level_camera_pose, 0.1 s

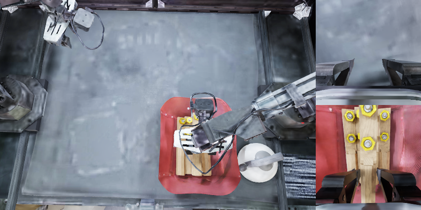R 120 729 98, 0 100 -1, 100 0 -5, 26. L -280 697 450, 10 99 -3, -25 0 -97, 48. Camera 831, 0 95 30, 100 0 0
R530682275500600499600500495026 L430674363510599497475500403048

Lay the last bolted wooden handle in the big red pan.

R530688275500600500600500495000
